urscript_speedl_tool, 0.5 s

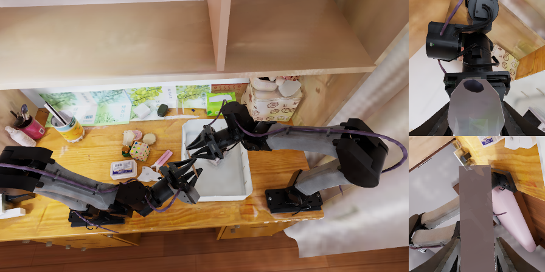R -40 657 327, -91 34 -24, 42 78 -46, 28. L -27 612 257, 79 -6 62, 40 81 -43, 36. Camera 858, 0 86 51, 100 0 0

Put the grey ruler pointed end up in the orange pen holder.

speedl(in_tool([0.000, 0.000, 0.000, 0.00, 0.00, 0.00]), a=5) # right
rq_move(72) # right
speedl(in_tool([-0.001, 0.001, 0.000, 0.00, 0.00, 0.00]), a=5) # left
rq_move(164) # left
